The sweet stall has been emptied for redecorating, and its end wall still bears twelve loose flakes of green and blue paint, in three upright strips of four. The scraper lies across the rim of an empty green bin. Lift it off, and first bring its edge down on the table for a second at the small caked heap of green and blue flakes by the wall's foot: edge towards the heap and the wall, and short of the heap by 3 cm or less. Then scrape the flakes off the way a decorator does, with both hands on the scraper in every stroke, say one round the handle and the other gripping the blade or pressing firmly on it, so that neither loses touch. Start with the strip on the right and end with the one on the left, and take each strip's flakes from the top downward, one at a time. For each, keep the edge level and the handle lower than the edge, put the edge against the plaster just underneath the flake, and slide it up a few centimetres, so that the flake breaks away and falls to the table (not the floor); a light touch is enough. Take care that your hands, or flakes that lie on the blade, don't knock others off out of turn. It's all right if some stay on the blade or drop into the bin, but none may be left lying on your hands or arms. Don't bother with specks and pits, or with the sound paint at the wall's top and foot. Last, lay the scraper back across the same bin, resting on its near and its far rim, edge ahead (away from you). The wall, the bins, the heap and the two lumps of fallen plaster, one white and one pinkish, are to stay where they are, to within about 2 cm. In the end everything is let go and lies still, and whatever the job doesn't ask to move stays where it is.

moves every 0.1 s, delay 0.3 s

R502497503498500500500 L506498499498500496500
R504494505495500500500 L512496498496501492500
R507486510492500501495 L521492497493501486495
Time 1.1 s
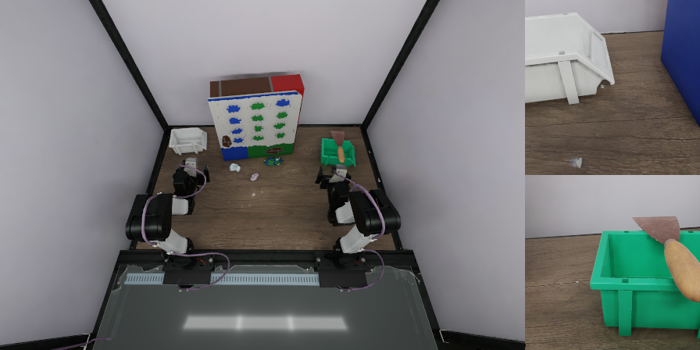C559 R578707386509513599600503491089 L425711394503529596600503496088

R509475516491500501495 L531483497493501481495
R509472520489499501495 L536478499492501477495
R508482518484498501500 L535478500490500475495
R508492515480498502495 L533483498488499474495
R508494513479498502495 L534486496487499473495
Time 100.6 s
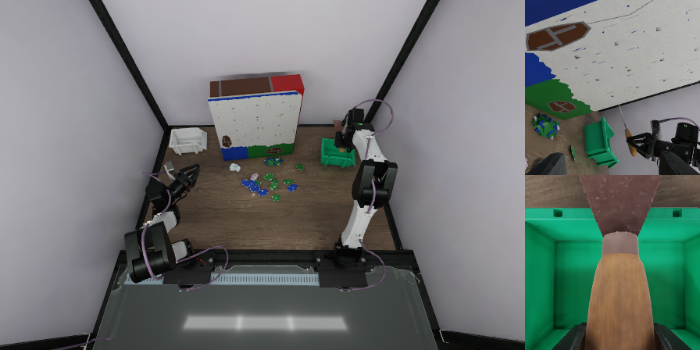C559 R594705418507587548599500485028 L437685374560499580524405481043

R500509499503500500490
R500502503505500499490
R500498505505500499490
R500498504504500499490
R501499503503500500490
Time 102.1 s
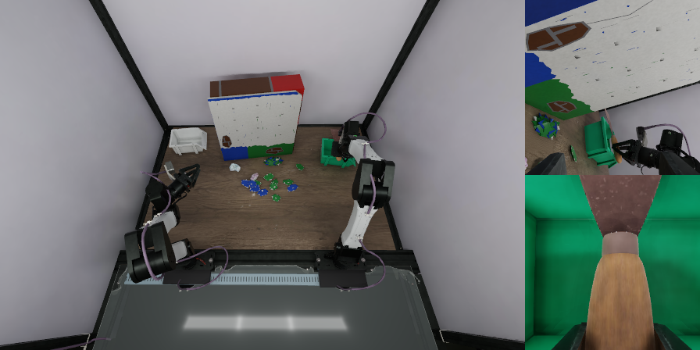C559 R594719416507587548599500485028 L437685374560499580524405481043

R499503497
R499503497
R500503497
R500502497
R499502497
R499502497
R500502497
R500502497
R499502497
R499502497499500500522
R499502497499500500522
R500502498499500500520
R501498501
R501496504
R500496504
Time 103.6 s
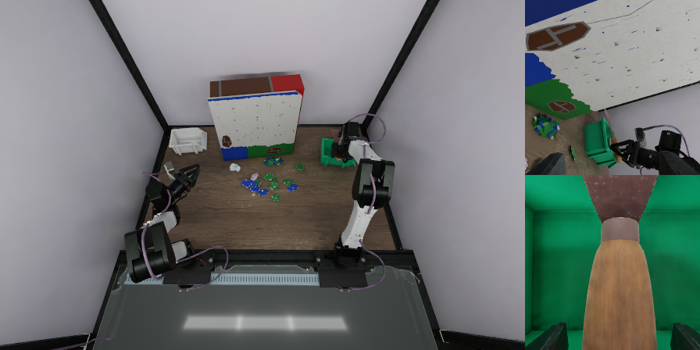C559 R594720415507588547599500485048 L437685374560499580524405481043

R500484504
R500472504
R504451507502500500514
R508433512503500499514
R513423517503500499526
R516426516502499500518
R516448510498499500520
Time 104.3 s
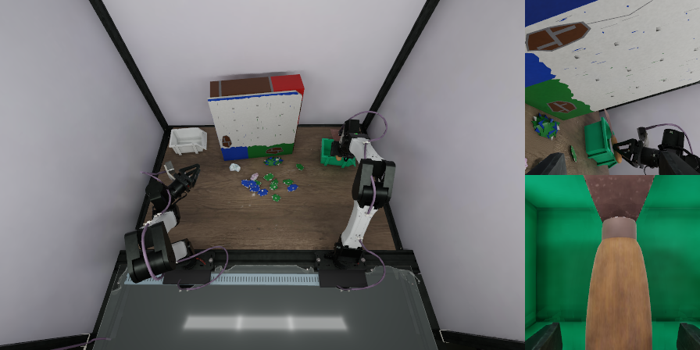C559 R594715415507589545599500485058 L437685374560499580524405481043

R514477505493499501510
R507511499488498501506
R501525497487498502500
R500525497490498501500
R500517502494498501500
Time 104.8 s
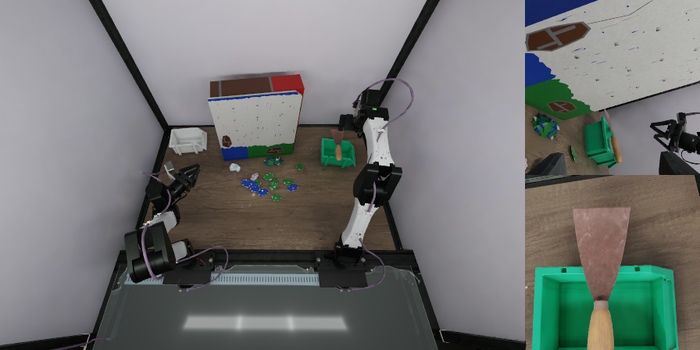C559 R600682423509582556599500483088 L437685374560499580524405481043

R501511506
R502510508
R502511507
R502509503
R501503502
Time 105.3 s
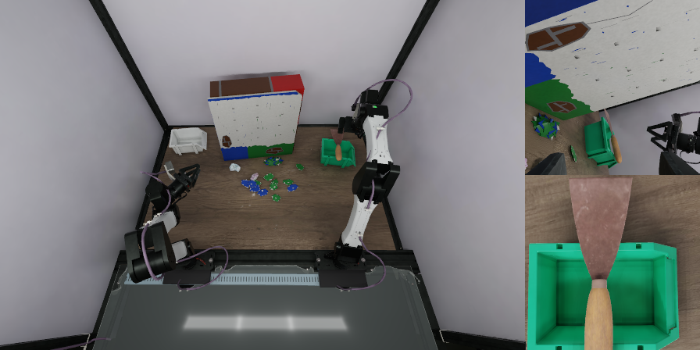C559 R599686421507587549599500484088 L437685374560499580524405481043

R501497501
R500496501
R500497501
hold
hold
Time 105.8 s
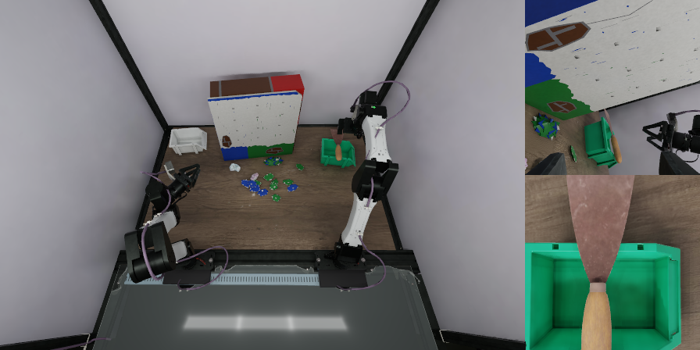C559 R600689422506588547599500486088 L437685374560499580524405481043

hold
hold
hold
hold
hold
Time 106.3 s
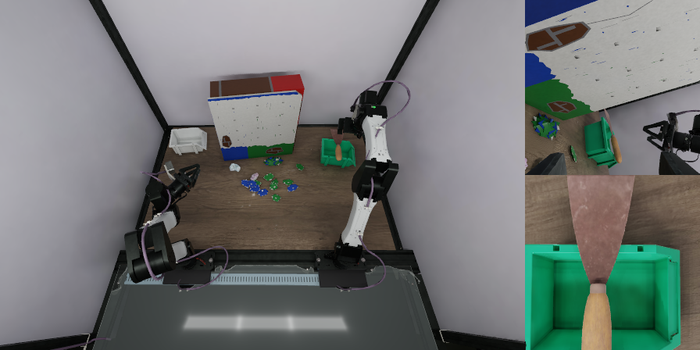C559 R600688422506588547599500486088 L437685374560499580524405481043

hold
hold
hold
hold
hold
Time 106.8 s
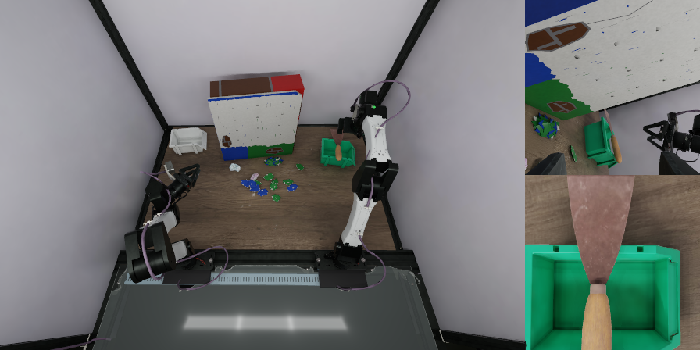C559 R600688422507588547599500486088 L437685374560499580524405481043

hold
hold
hold
hold
hold
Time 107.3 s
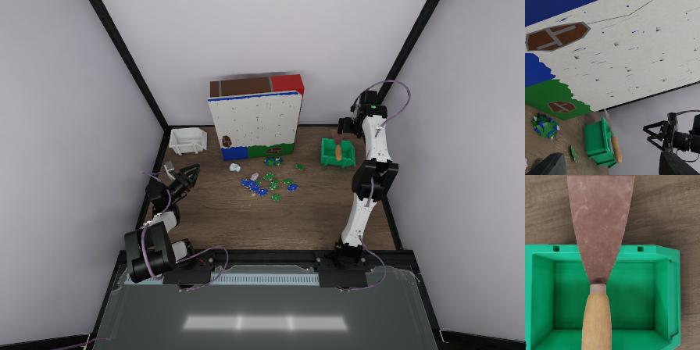C559 R600688422507588547599500486088 L437685374560499580524405481043

done
